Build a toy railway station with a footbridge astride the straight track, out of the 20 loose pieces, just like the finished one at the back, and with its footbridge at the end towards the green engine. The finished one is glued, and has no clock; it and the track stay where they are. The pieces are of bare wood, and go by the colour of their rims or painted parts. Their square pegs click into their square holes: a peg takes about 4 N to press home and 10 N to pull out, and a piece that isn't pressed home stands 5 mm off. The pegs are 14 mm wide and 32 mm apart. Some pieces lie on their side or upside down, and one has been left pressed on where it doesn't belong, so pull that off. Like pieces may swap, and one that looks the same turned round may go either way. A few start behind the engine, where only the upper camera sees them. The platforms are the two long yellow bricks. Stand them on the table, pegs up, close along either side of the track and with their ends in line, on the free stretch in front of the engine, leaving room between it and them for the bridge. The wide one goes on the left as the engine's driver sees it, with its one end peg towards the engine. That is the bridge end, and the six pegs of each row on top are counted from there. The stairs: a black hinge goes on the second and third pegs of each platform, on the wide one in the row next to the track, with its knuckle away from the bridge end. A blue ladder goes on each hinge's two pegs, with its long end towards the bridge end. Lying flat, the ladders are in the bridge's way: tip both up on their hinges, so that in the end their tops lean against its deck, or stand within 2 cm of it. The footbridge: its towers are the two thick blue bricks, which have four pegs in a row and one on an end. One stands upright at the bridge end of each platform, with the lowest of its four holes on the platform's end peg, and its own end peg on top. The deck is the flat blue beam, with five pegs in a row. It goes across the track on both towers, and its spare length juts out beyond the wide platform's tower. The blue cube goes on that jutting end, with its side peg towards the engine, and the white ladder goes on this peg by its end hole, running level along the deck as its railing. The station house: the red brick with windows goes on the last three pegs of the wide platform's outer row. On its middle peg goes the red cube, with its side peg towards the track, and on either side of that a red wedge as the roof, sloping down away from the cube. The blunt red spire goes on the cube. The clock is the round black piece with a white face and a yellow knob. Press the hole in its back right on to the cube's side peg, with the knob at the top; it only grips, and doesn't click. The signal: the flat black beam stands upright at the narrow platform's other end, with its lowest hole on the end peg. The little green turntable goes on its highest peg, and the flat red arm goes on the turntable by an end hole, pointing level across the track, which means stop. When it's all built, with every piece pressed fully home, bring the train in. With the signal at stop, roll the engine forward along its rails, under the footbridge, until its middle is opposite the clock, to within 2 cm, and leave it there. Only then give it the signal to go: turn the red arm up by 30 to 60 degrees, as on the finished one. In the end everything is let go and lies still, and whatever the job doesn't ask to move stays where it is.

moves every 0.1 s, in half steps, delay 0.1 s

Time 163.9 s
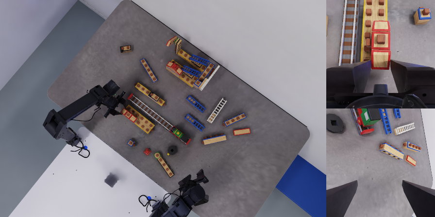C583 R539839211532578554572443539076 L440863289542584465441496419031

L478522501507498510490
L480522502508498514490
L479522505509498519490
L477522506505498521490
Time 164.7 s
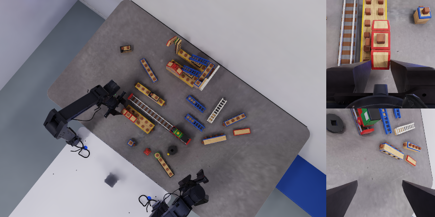C583 R539839211532578554572443539076 L440864289542584465440496420031

L500498503503498500490
hold
hold
L498500504
L498500504
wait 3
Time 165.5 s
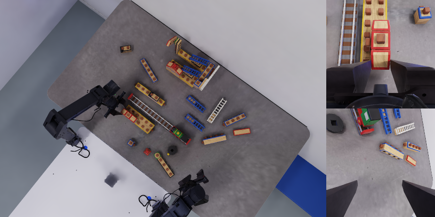C583 R539839211532578554572443539076 L440864289542584465441496419031

L498500501501500502515
L498500501501500502515
L498500501500500500513
L503494500
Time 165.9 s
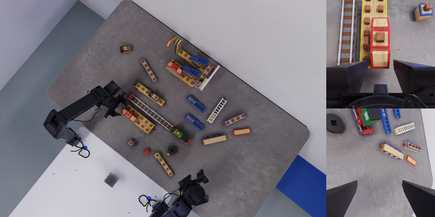C583 R539839211532578554572443539076 L440865289540585467440497420043

L503494500
L503494498
L502496499
L502496499
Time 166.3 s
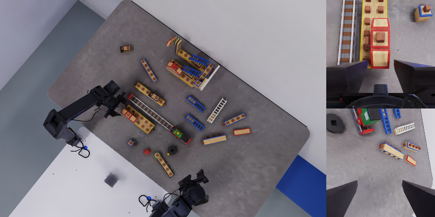C583 R539839211532578554572443539076 L440864289541585466441496419044

L502494499
L495472504
L490450507
L504428482508504494500
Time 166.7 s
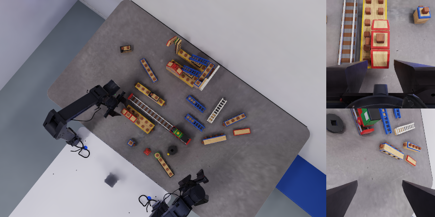C583 R539839211532578554572443539076 L440862289541584466441496419044

L520420453516506491500
L531432438517506490505
L534452441513504491505
L534466445511502492500
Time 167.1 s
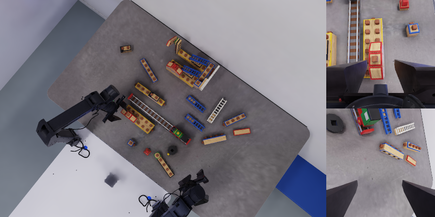C583 R539839211532578554572443539076 L443848281545584470437506422047

L524478465508500494500
L526486461506498495500
L531490450506500498500
L540486436
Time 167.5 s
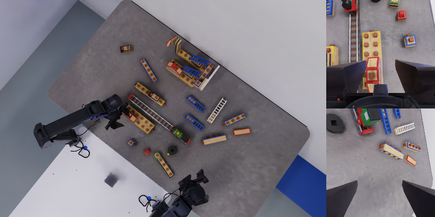C583 R539839211532578554572443539076 L448845272547584473436511424049

L529490462
L532494462
L536502451
L543504437499498498500
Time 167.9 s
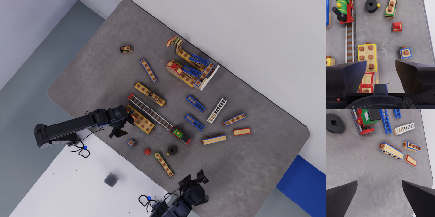C583 R539839211532578554572443539076 L454844262547584473435512425049

L531502460
L530512463500496503500
L535524457500496507500
L540534443499496508500
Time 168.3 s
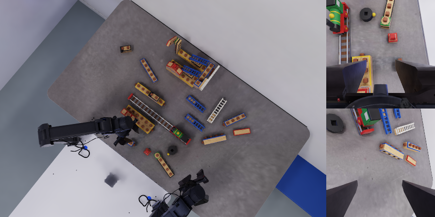C583 R539839211532578554572443539076 L459846252545585473435510424049

L529522464498494504500
L523530471500494507500
L525546470501494512500
L525556462501496514500
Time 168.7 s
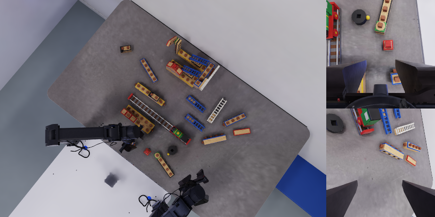C583 R539839211532578554572443539076 L464853244539588472436504423049

L520540476501496509500
L517530483502496506500
L517530485501496504500
L514530485501496504500
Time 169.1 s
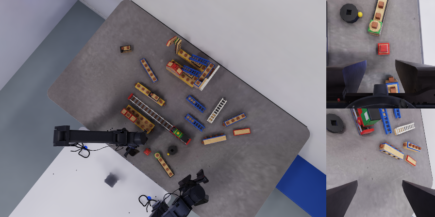C583 R539839211532578554572443539076 L467861239533590473437500422049

L511526487502498503500
L510520490502498503500
L509516491
L507512493
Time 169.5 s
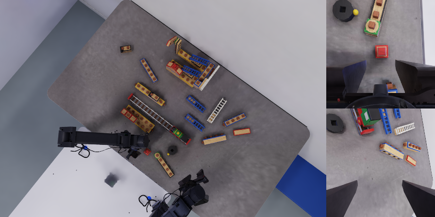C583 R539839211532578554572443539076 L468866237530592474438498421049

L507512493501498502500
L507516493
L505516494502500503500
L505508496
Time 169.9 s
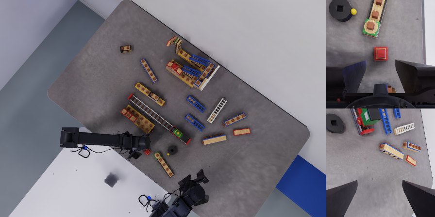C583 R539839211532578554572443539076 L469868236529592474439497421049

L503504498
hold
hold
L505522494501498502500
L509536491
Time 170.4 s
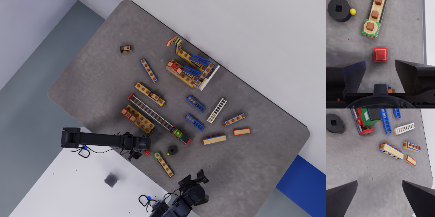C583 R539839211532578554572443539076 L470869235529592475439497421049

L510540490
L509534491
L505524494
L504520495
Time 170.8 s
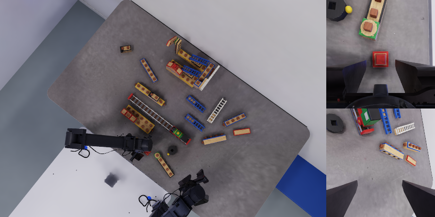C583 R539839211532578554572443539076 L471875234528593475440497420049

L503520498
L503520498
L500520497
L500518497
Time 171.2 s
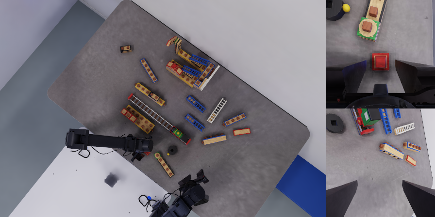C583 R539839211532578554572443539076 L472878233528593475440497420049

L500520497
L502514499
L499508498501500502460
L499504498501500502460
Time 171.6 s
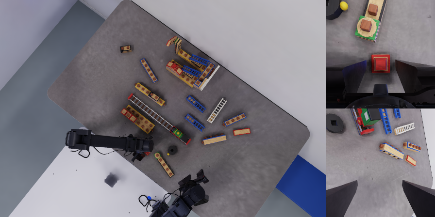C583 R539839211532578554572443539076 L472881233528593475440497420043

L499502498501500502465
L499502498500500500471
L499502498500500500471
L497502500501500502471
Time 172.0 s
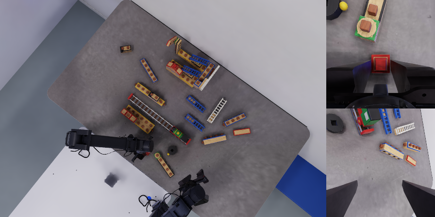C583 R539839211532578554572443539076 L472881233528593475440497420031

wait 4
L498480501
L500458503500502500490
L493430517500504493490
L490410530499508488490
L481400546501510487490
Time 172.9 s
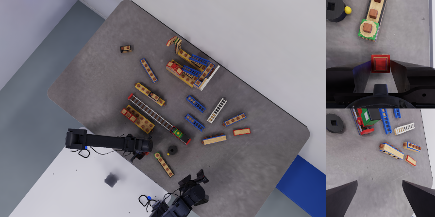C583 R539839211532578554572443539076 L471873234529593476439498421031

L475400550502514486490
L469408562503512488490
L464420573503510490490
L461444575503506498490
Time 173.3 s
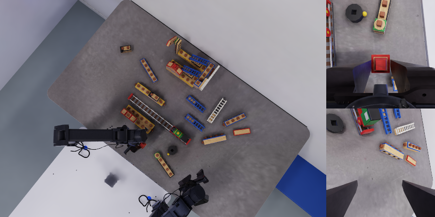C583 R539839211532578554572443539076 L466856245534591475435504424031

L465462570
L467472561501502502490
L467478563500500503490
L467480566500498503490
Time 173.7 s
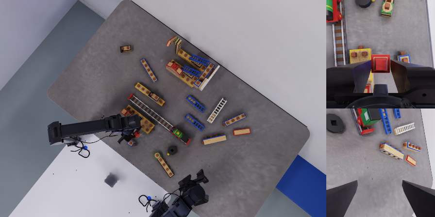C583 R539839211532578554572443539076 L460850258532592476435503424031

L467484566500496503490
L467484566498496504490
L468486565497496502490
L470490561497496502490
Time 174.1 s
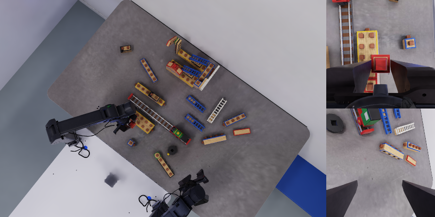C583 R539839211532578554572443539076 L453848271530593476438500422031

L482494533
L487492527498500501490
L488492528
L486494535500498500490
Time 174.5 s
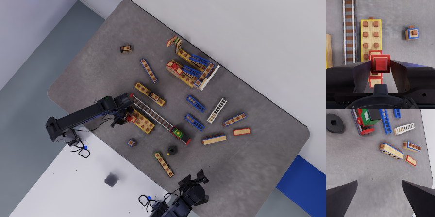C583 R539839211532578554572443539076 L450848278528593475440497420031

L487494527499498498490
L493494517
L499500508
L502506503
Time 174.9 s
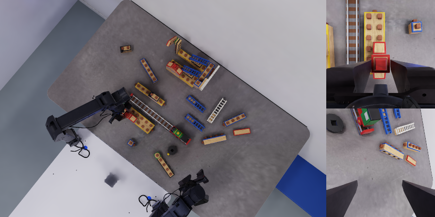C583 R539839211532578554572443539076 L447848283527593476441496419031

L502510503
L501512504
L502512506
L504510505
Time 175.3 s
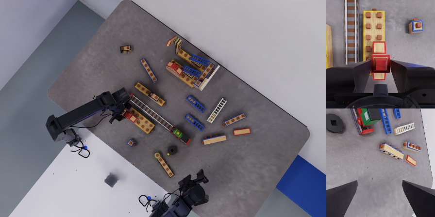C583 R539839211532578554572443539076 L447850283527593475441496420031

L504504505
L502498503
L502496503
L502496503
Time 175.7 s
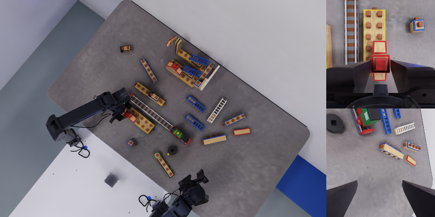C583 R539839211532578554572443539076 L447851283528593475441496420031

L501496502
hold
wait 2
L498504501
L498508501
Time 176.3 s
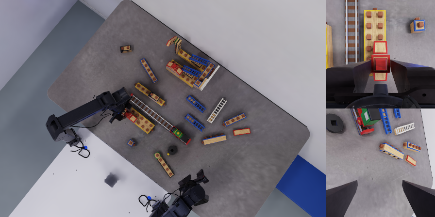C583 R539839211532578554572443539076 L447851283528593475441497420031

L498510501
L500508500
L500508500
L500506500
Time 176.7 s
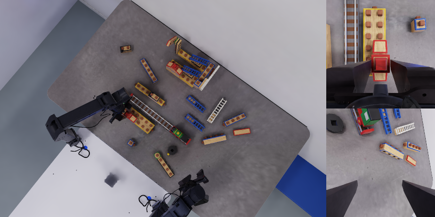C583 R539839211532578554572443539076 L447853283528593475441497420031

L500506500
L503506500
L500508500
L500510500500498503490
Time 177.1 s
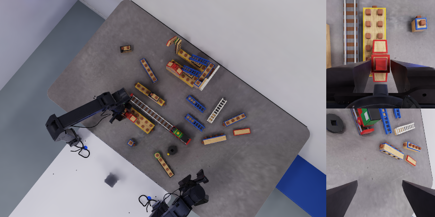C583 R539839211532578554572443539076 L447854283529593475441497420031

L500508500
L497506500
L497504500
L497504500
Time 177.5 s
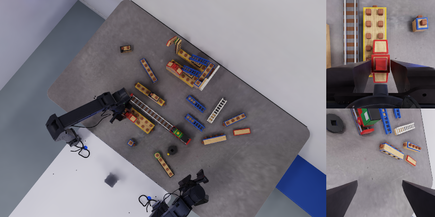C583 R539839211532578554572443539076 L447855283529593475441497420031

L497504500
L497504500
L497504500
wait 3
L494512499
L490520500499500506490
L488522501500500510490
L483524500501500514490
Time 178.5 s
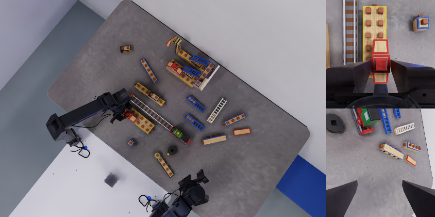C583 R539839211532578554572443539076 L447856283528593475441497419031

L483520500498500511490
L483520500496500508490
L482518499499500506490
L482518499504500505490
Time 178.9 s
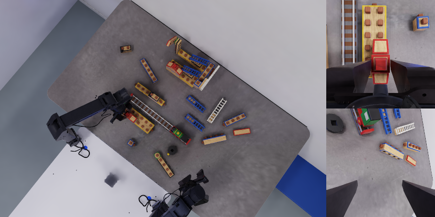C583 R539839211532578554572443539076 L447857283528593474441496420031

L483518500504498509490
L483518500505500514490
L488512501503500510490
L494506502499500506490
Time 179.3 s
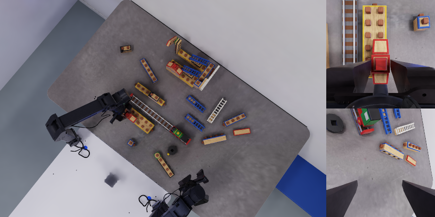C583 R539839211532578554572443539076 L447857283529593476441497419031

L498502501498500501490
L503498500499500498490
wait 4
R485514511491492504491 L502498499500500500515
R470530524481484509491 L502498499500500500515
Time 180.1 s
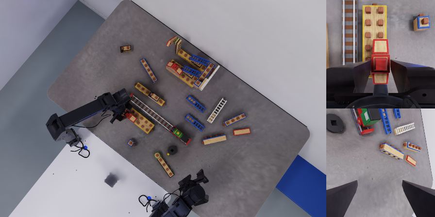C583 R539839211532578554572443540075 L447857283528593476441497419031

R459542532473478510495 L500498500500500500513
R459544535470476510500 L501494502
R459544535466476507500 L496472505
R457544533465476506500 L491452509
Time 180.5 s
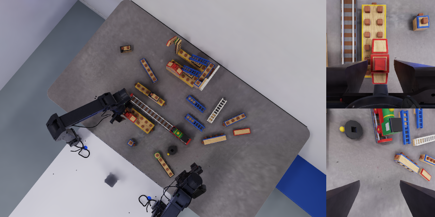C583 R531846218519588544567456560068 L447857283528593475441496419045

R463540527468480504500 L468448521504494495500
R468536524471482501500 L447456529509490491500
R476528518476486500500 L444466528509490491500
R476526518477486499500 L444476528510490490500
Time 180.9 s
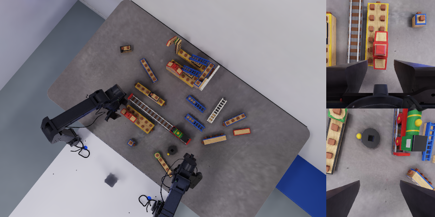C583 R524854224511595528557471577068 L441848287532592479445500416045

R476526515476486498500 L440480533513486491500
R474528519476486498500 L435478537516484488500
R486518508483492497500 L460484527513490491500
R484520509482490496500 L460486527514490492500
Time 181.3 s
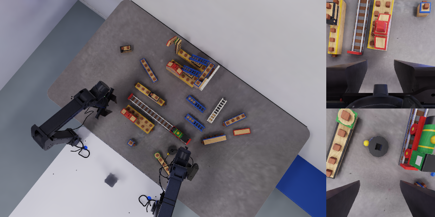C583 R519859228509598516549481585068 L429845293538592489454509412045

R479524515478486494500 L450484534517486490500
R474530519476484495500 L443480537519484489500
R476530515478486494500 L452482532519486491500
R479530512480488492500 L461484528517488493500
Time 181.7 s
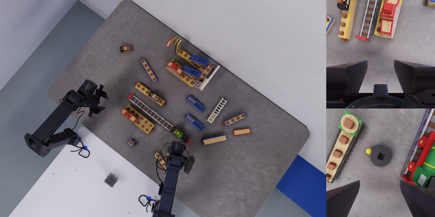C583 R515863233510599506540490591068 L420843298543590501464518409045

R481528511481488491500 L468486524515490494500
R486522508484492492500 L474488519514492495500
R492514503488494494500 L483490515509496496500
R498506497492498496500 L487492512509496496500
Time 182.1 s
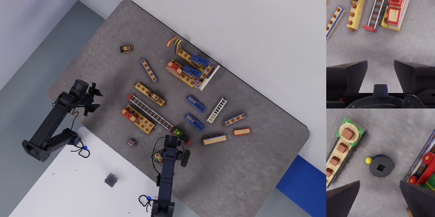C583 R511868236514599498532497595068 L414842301545589510471525408045

R503502493493500497500 L488492511508496497500
R503502493 L488490511508496497500
R503502493 L489490513509496499500
R503502493 L489490513510498497500
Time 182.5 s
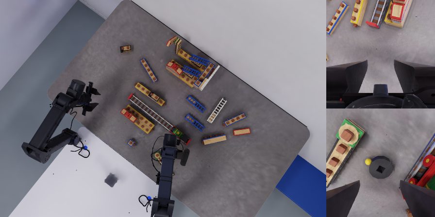C583 R511868236514599497531498595068 L412841303545588514474528407045

R503500493 L488492511509498499500
R503502493 L491494509506498498500
L497494507
L501496504
